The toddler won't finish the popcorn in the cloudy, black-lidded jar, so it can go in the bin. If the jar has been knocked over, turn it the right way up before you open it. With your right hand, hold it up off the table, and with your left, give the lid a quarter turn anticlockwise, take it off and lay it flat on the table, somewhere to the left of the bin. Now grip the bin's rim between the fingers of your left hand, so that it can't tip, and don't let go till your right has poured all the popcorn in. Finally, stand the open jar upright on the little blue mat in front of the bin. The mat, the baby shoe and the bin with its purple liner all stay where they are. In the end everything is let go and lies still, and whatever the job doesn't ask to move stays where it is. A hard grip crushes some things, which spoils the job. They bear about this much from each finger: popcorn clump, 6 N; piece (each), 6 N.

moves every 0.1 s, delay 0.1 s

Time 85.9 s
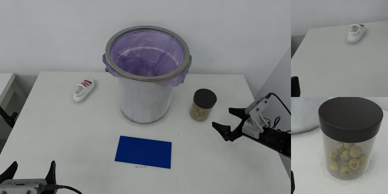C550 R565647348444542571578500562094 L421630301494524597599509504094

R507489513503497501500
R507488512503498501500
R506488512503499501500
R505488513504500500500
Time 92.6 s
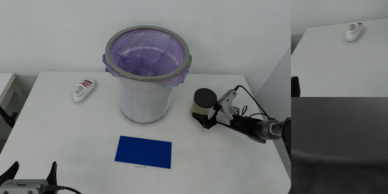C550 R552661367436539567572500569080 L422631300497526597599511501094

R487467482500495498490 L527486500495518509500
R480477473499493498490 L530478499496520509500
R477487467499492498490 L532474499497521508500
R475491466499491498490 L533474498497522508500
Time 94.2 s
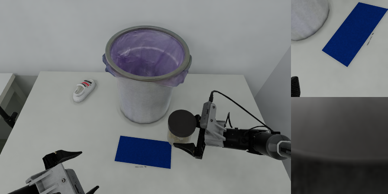C550 R522644328415542532532491594080 L459627295554563556547533418094

R476504464498489500490 L535476495496524502500
R476505464498488499490 L535477493496525502500
R475506465498488499490 L535477492495525501500
R475507465498488499490 L535478491495526501500
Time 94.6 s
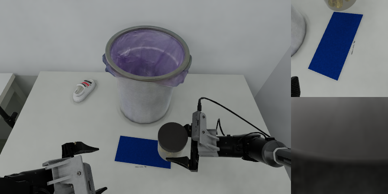C550 R514643316411542519517490598080 L468625295560570540523532408094

R476509465498488499490 L535478490494526501500
R476511465498488499490 L534478489494527500500
R476512465497488498490 L532479487493527499500
R478513468497489498490 L530479486493525498500
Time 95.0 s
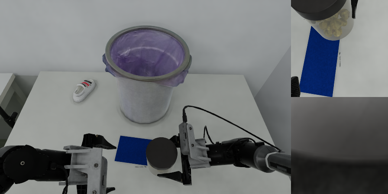C550 R505644304410543505500489599080 L476624295561576520497527404094

R485512478497493498490 L524479485494520497500
R489513482497495497490 L521479485494517496500
R491514485497496497490 L518480484495515495500
R492515487497497496490 L517480484495514495500
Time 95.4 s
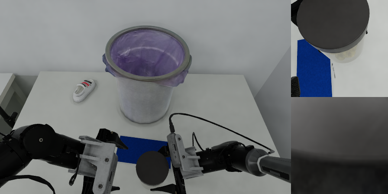C550 R499645296410543494487488598080 L481623295561579506479523405094

R494515488497498496490 L516479484495512495500
R495516491496499497490 L515479484495511495500
R497515493496500497490 L514479483495510494500
R497515494496500497490 L512480483495509494500
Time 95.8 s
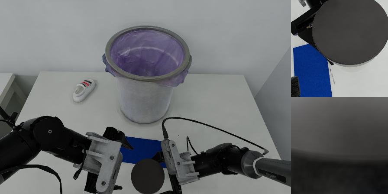C550 R496646291411545488481487597080 L483623295560580501472522406094

R497514494496500497490 L512480483495509494500
R497514494496500497490 L513480483495508494500
R498514496496501497490 L512479483495508494500
R499513499496502497490 L511479483495507494500
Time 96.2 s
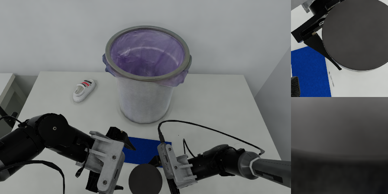C550 R495647289412545484477488596080 L484624295560580498469521407094

R500512501496503497490 L510478484496506494500
R501512502496504497490 L509478484496506494500
R501511503496504497490 L509478484496505493500
R502511503496504497490 L509479484496505494500
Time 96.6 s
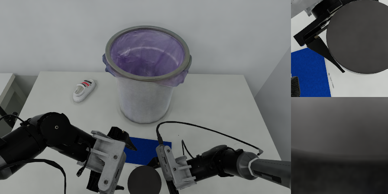C550 R494647288412545484476488596080 L485623295560580497467520408094

R502511503496504497490 L507482485496505495500
R501509502497503498490 L504487487497504496500
R501506501498502499490 L501493491498502498500
R501503500 L500497495
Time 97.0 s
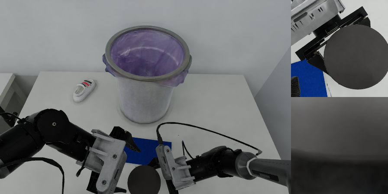C550 R495649289413547485478490597080 L487619292563577492465519408094

L500499498
hold
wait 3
L504506498498501500500
L509513496497503501500
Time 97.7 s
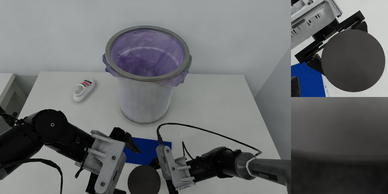C550 R495650289413547485479491597080 L487619291564577491464519408094

L513520495496503501500
L514525495496503501500
L513525496496502501500
L510519498497502501500
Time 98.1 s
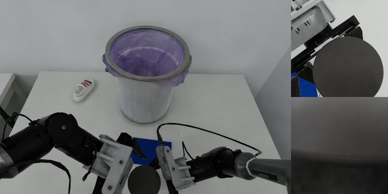C550 R495650289413547485479491597080 L491623288563576486461515409094

L508516498
L506515498
L506515498
L505514498
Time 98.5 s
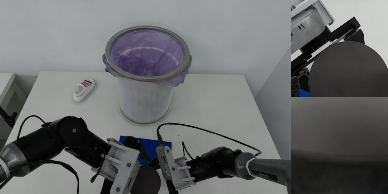C550 R495650289413547485479491597080 L494626288563576484460514409094

L504513499
L503512499
L504513499
L503512498
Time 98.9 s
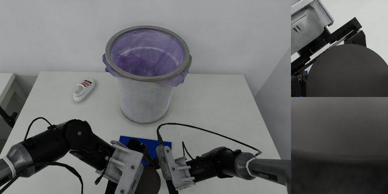C550 R495650289413547485479491597080 L495628288563576484460514409094

L501510499
L500508499
L499507499
L499507499
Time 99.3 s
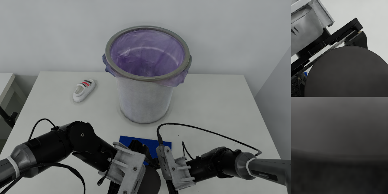C550 R495650289413547485479491597080 L496629288563576484460514409094

L498507499
L498505499
L499503500
hold
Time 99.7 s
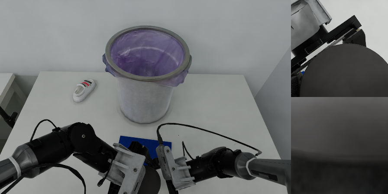C550 R495650289413547485479491597080 L496631287562576484460513409094

hold
hold
hold
L500500500500500500460
L500500500500500500460
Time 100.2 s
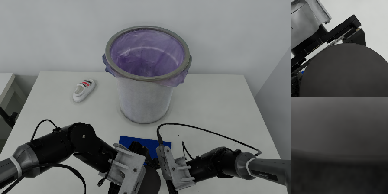C550 R495650289413547485479491597080 L496631287562577483460513409088

L500500500500500500460
L500500500500500500460
L500500500500500500460
L500500501500497500490
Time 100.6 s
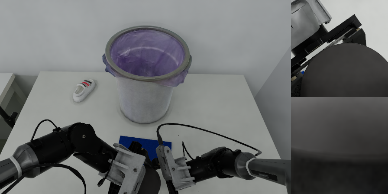C550 R495650289413547485479491597080 L496631287562577483460513409083

L500500502500493499490
L500500502499487498490
L500500502498481498490
R499498501 L500499504497476497490
R499498502 L500499505497473497490
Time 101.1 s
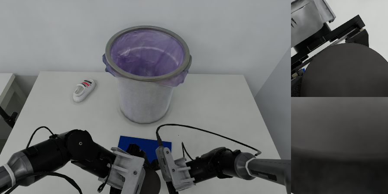C550 R495650288413547484477491597080 L496632287565576490469513406083

R499498502 L500498506497471497490
R499498502 L500498506497471496490
R499498503 L499498506497471496490
R499498502 L499499506498473497490
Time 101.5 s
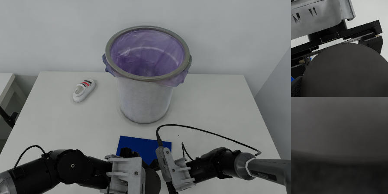C550 R495650288413547484477492597080 L496632287567574506498511401083

R499498502 L499498506498474497490
R499498502 L499499506499474497490
R499498502 L499499506500473496490
R500499502 L499500506500476497490
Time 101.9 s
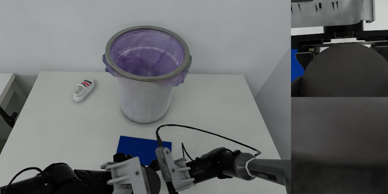C550 R495650287413547484477492597080 L496631287565573522525507403083

R500499502 L500498507501480496490
R500499502 L500498507501480496490
L500499506501479496490
L500499506502477496490
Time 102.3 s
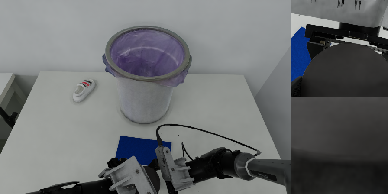C550 R495650288413547484478492597080 L495631288559572536548504413083

L500499506502476497490
L500499506502476497490
L500498507502476498490
L500498507502476498490
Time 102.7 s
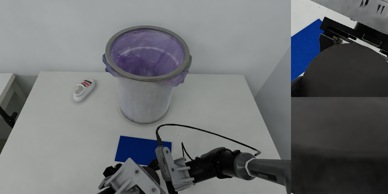C550 R495650288413547484478492597080 L495631288550571549570499429083

L501498507503477498490
L501497507504478498490
L501497507504480498490
L501497507505485498490
